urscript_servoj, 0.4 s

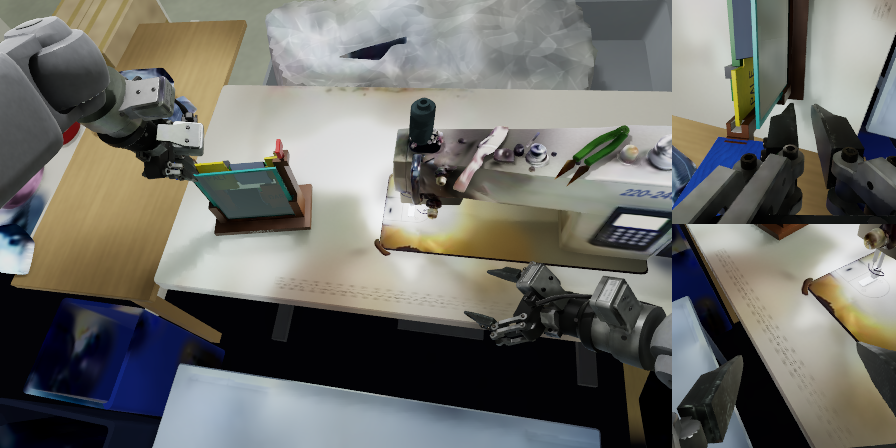R joints -124 -7 71 129 70 -17 -11, 386 -98 148, 39 69 -61, 87 -50 0, 78. L joints 89 65 -33 -83 -68 -1 57, 537 370 277, 18 -3 -98, -98 -8 -17, 13. Camera 154 -2 870, 44 18 -88, 8 -98 -16
servoj([-2.1576, -0.1299, 1.2434, 2.2586, 1.2287, -0.2934, -0.1854]) # right
rq_move(29) # right
servoj([1.5579, 1.1279, -0.5741, -1.4455, -1.1921, -0.0151, 1.0006]) # left
rq_move(218) # left

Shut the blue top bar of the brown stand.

servoj([-2.1394, -0.0945, 1.2423, 2.2690, 1.2200, -0.3207, -0.2006]) # right
servoj([1.3405, 1.0607, -0.4917, -1.6294, -1.1046, -0.0013, 0.7935]) # left
rq_move(244) # left
